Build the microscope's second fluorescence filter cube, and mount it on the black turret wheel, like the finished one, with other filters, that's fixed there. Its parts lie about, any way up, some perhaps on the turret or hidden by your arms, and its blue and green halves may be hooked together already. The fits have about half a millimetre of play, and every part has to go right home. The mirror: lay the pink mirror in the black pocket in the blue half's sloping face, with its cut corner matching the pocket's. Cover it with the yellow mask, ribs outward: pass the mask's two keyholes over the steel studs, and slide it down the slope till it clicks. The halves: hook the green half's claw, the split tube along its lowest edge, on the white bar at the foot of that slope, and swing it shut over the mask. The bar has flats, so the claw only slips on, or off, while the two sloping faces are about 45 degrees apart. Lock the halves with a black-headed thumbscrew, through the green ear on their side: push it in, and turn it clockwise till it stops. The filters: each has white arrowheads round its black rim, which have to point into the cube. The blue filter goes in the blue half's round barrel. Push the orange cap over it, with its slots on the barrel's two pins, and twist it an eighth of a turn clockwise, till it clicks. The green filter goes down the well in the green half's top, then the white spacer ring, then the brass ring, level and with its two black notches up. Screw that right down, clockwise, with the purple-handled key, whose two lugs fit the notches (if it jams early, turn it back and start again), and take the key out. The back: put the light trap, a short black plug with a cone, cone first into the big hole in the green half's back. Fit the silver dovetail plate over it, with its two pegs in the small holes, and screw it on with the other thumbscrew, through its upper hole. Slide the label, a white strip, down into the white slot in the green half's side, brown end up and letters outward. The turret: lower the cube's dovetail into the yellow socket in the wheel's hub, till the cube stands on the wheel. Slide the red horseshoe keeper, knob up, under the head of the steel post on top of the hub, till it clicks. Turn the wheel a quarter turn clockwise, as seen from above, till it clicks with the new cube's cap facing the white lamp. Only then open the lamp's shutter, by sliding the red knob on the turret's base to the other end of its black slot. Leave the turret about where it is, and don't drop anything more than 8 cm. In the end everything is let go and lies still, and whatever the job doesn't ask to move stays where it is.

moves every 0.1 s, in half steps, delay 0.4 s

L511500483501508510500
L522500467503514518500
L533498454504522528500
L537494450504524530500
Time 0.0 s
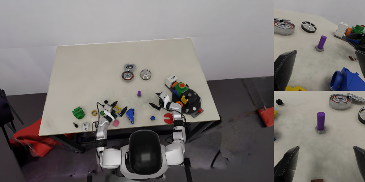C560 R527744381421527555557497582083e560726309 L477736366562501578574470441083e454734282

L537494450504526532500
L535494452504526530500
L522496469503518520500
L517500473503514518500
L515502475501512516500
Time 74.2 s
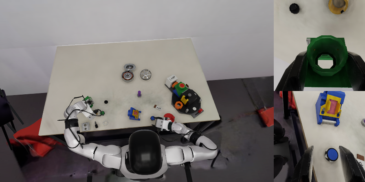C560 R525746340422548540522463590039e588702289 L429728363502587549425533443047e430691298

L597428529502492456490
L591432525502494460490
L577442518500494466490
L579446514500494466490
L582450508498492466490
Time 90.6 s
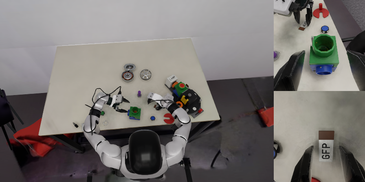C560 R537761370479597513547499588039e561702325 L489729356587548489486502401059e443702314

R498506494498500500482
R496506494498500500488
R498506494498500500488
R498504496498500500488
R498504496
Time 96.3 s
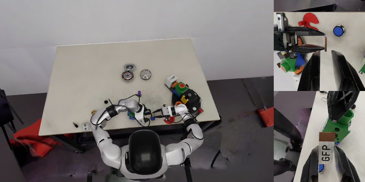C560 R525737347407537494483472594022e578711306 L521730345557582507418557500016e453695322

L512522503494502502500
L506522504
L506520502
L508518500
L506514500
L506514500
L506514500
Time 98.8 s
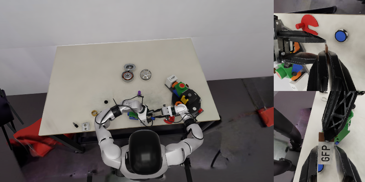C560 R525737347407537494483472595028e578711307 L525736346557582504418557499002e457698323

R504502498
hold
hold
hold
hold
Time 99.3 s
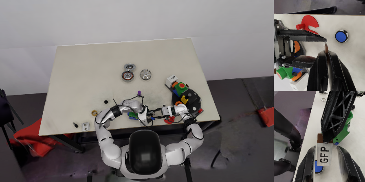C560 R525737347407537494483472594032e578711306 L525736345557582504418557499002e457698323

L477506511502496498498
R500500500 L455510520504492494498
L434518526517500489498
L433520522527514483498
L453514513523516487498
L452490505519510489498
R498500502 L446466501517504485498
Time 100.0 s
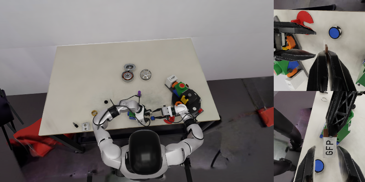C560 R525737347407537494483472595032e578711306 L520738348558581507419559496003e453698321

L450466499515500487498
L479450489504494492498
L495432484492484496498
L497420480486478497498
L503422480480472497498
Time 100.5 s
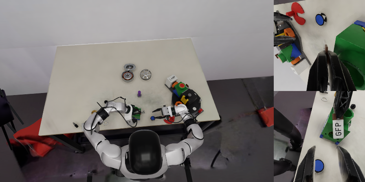C560 R525737347407537494483472595032e578711306 L505737350567573516426566510003e443697315

Re502490506 L505426482474468499498
Re502488506 L505440490470464500498
L504454496470464502498
L502472504470462506498
L499480510470462506498
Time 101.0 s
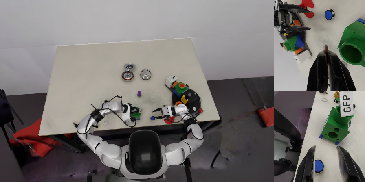C560 R525737347407537494483472594032e578711307 L504724348565574520426567496003e438692311

L499490512470462506498
L497498516470462508498
L499504518470462508498
L499508522470462508498
R508496500 L494512528469460510498
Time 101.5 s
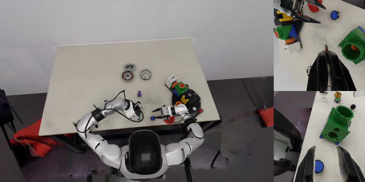C560 R525737347407537494483472595032e578710307 L505715348556581520430559460002e440686313

R514494501 L494514528471460510498
R522492501 L492518530471460510498
R526488503 L492518530471460510498
R511488511506510492500 L494518532473460513498
R491490518513520485500 L494520532473460513498
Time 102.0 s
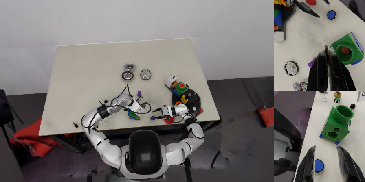C560 R526737347407537494483472595032e578709307 L506717352545588514440542432002e447684318

R477496517515526479528 L492522532473460513498
R469502514515526479528 L492522532473458513498
R471502516515528479516 L492524530475458513498
R473504515515530479500 L490528530475458515498
R475502515515530479500 L488534527479464513498
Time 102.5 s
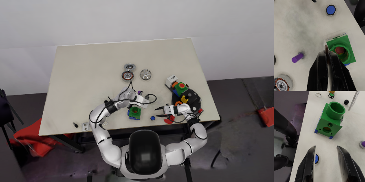C560 R527734350410543506491467594043e581705305 L506721357535594505458520411003e456683323

R479502515515526479500 L491536524485472511498
R485502511511518485500 L489526519492480508498
R487502511511518485500 L489516511498488506498e512490501
R487500513511520485500 L487506509502494504498e502484498
R487500513511520485500 L492502504
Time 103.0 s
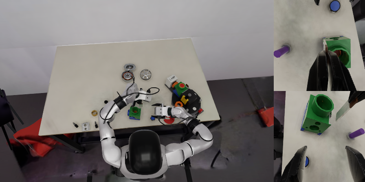C560 R522734354421553530505457590059e584699302 L507728362527596495481501402003e466684326

R494502508507514488500 L494500504
R492502508507512490500 L494496506
R489500509509512490500 L494494508
R487500511509514488500 L496496506
R489500509509514488500 L496498504
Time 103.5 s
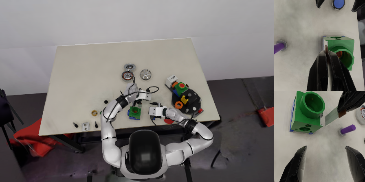C560 R519734356431558544513450586059e584698304 L506731362526596494486498401002e468683326

R496500506507510490500 L498500504
R500502502502506494500 L498500502
hold
hold
hold
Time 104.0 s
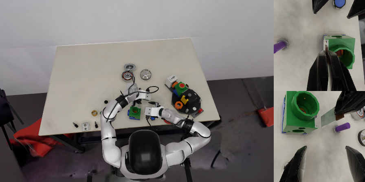C560 R517733358440559553517444581059e582698307 L506730363525597495486499401002e468683326

R498498502
hold
hold
hold
hold
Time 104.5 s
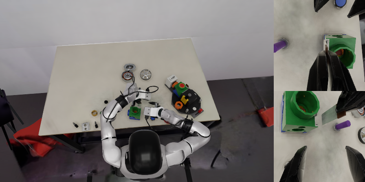C560 R517734358441560553517445581059e582699307 L505730363525597496486499401002e468683326

L496502496
L494506492500498500498
L495506490
L497512490
L499514490
L498512492
L500506494
L502504498
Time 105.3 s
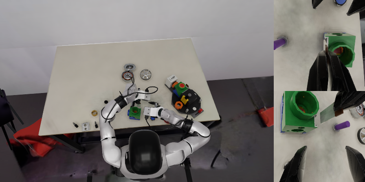C560 R517734358441560554517444581059e582699307 L504731362524597497487500401002e466683326

L502504498
L502504498
L502502498
hold
hold
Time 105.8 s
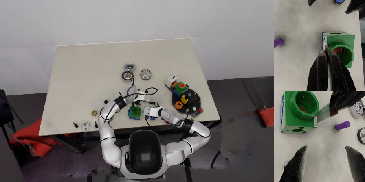C560 R517734358441560554517444581059e582699307 L504732362524597497487500401002e465683326

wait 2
L500504500498498500498
L500510500
L500512500
L500512500
L500508500
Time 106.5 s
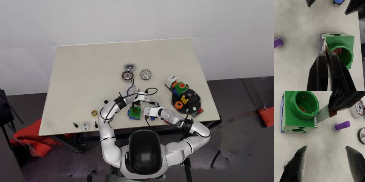C560 R517734358441560554517444581059e582699307 L504732361525597496487499401002e465684326

L500504500
hold
hold
hold
hold
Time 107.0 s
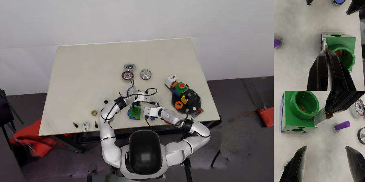C560 R517734358441560554517444581059e582699307 L504734361525597495488498401002e465685326

L500506500
L498512500502500502498
L498512500
L498512500504502502498
L498514502
L498512500
L498506502
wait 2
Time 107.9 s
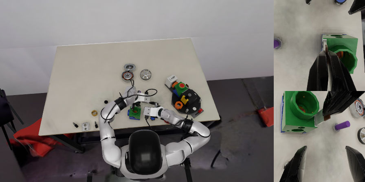C560 R517734358441560554517444581059e582699307 L504737361525597496488499401002e465686326

hold
L498500500502500502514
L498500500502500502508
L498500500502500500505
hold
hold
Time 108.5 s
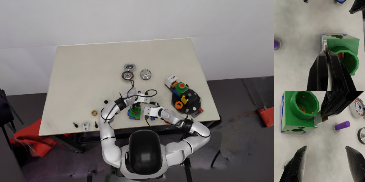C560 R517734358441560554517444581059e582699307 L504737361525597497487500401005e465686326

hold
hold
hold
hold
hold
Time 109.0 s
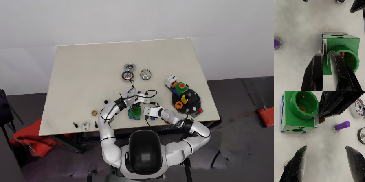C560 R517734358441560554517444581059e582699307 L504737361525597498487501401011e464686326

hold
L498492500
L496482500
L494470500
L494462500
L484458499498498500500
L476454499498496498500
L452472501498490498537
L436492501496486496537
L434506500496488496524
L434514498496488496505
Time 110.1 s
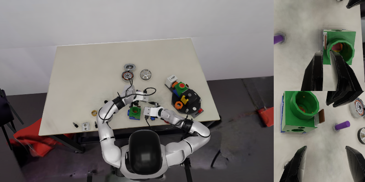C560 R517734358441560554517444581059e582699307 L500730362524597499489501401011e461683325

L434518498498490496500
L432522498498488496500
L432522496500488498500
L430522496500488498500e465502476
L430520496500488498500
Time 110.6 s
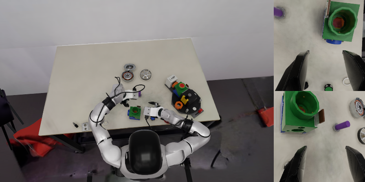C560 R517734358441560554517444581059e582699307 L484731363526597500501499400047e452682321

L430524492496488498500
L426524492498486498500
L426522492498486498500
L426520490500486498500
L424520490500486500500
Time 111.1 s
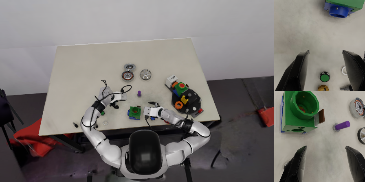C560 R517734358441560554517444581059e582699307 L468735362527596502511499401047e443684316

L425520488500486500500
L435522488500488500500
L445524489500490500500
L456522492498492500500
L462518494500492502500
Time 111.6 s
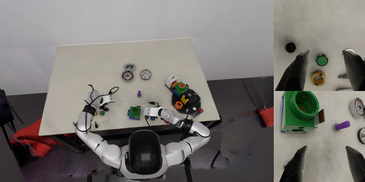C560 R517734358441560554517444581059e582699307 L451740360527596505522499403047e438686311

L470514494500494502500
L482510495
L488512497498496500500
L492516498
L494520498
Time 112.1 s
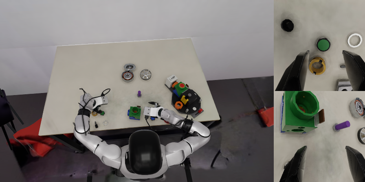C560 R517734358441560554517444581059e582699307 L442744358526596506528499404047e436689309

L494520498500498500500
L494520498
L496518498498496500500
L498512500
L498506498
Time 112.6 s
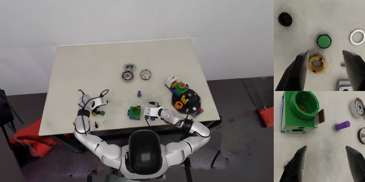C560 R517734358441560554517444581059e582699307 L440747358525596507529499404047e436690309

L498504498
L498504496
L498504496
L500504498
hold
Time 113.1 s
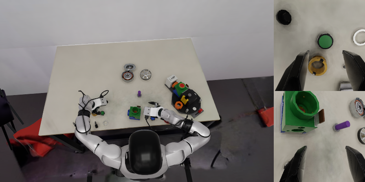C560 R517734358441560554517444581059e582699307 L440749358525597507530499405047e437691309

hold
hold
hold
L504518500
L504532500
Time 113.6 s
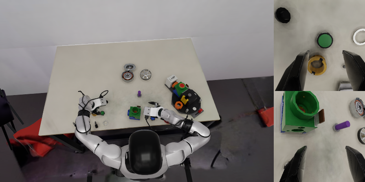C560 R517734358441560554517444581059e582699307 L439749358525597506531498405047e437692309

L504532500
L502524504502502500500
L504522504
L504520504
L502518502
L500514502
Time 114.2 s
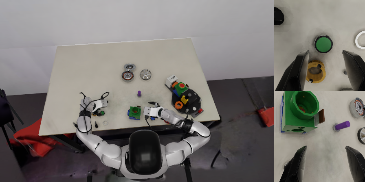C560 R517734358441560554517444581059e582699307 L441755357526596506531497405047e438694310

L502514502
L500514504
L502514502
L500510502
L498504500
